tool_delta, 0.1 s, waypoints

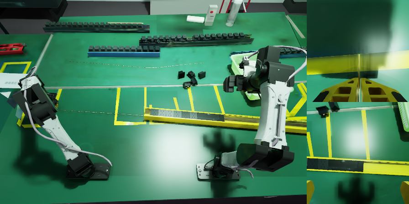R 370 593 463, 3 88 48, 100 -1 -4, 94. L -564 886 528, 0 100 -2, 7 2 100, 1. Camera 907, 1 84 55, 100 -1 0

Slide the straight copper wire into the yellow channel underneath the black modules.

R500500500 L448499501499499501499
